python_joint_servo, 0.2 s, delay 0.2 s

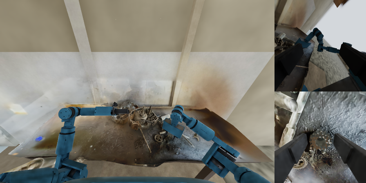R joints 146 -83 36 82 49 -110 -84, 487 -264 23, 1 1 -100, -64 -76 -1, 53. L joints -114 -98 101 -117 -78 84 -9, 441 68 339, 0 -100 1, -70 1 71, 72. Torso joints 330. Base. Camera 53 2 697, 87 0 -49, 0 -100 0
right.servo_j([2.543, -1.451, 0.633, 1.426, 0.851, -1.918, -1.468])
right.gripper.move(0.053)
left.servo_j([-1.998, -1.713, 1.760, -2.049, -1.362, 1.466, -0.149])
left.gripper.move(0.072)
torso.move(0.330)
base.move(0.000, 0.000, 0.000)

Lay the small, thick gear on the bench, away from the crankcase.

right.servo_j([2.538, -1.451, 0.633, 1.425, 0.847, -1.918, -1.469])
right.gripper.move(0.051)
